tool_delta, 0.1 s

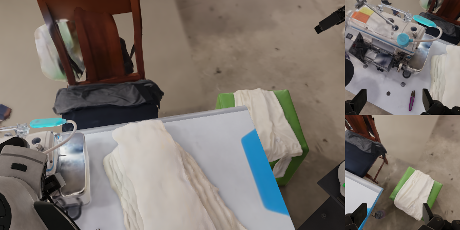R 448 633 775, -29 88 38, 82 2 57, 89. L -286 635 249, -26 87 41, 82 -2 57, 89. Camera 1025, 0 81 58, 100 0 0

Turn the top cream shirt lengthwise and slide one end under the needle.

R512496498500498497500
